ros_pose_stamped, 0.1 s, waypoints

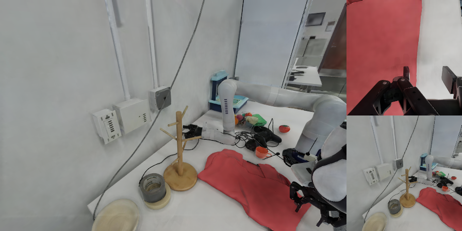R 380 -27 46, -2 0 -100, -100 9 2, 50. Camera 448 472 581, 70 -55 -45, -64 -77 -5
pose: {position: {x: 0.3801, y: -0.0274, z: 0.0462}, orientation: {x: 0.676, y: -0.737, z: -0.004, w: 0.008}}
gripper: {position: 0.0498}

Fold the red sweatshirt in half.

pose: {position: {x: 0.3893, y: -0.0281, z: 0.0402}, orientation: {x: 0.681, y: -0.732, z: 0.000, w: 0.000}}
gripper: {position: 0.0503}
